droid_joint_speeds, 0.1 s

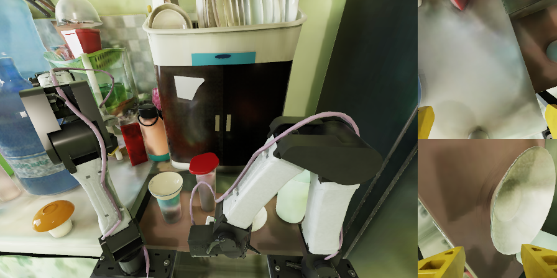R joints 88 97 33 -38 40 17, 111 -58 76, 63 -17 -76, 73 -19 65, 46. L joints 42 93 92 -82 13 61, 254 405 290, 24 -9 -97, -35 -94 0, 94. Camera -247 -6 633, 85 8 -52, 7 -100 -4

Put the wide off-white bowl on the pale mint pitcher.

[-0.03, 0.01, -0.05, 0.11, 0.01, -0.07, 0.50, 0.00, 0.00, 0.00, 0.00, 0.00, 0.00, 0.00]
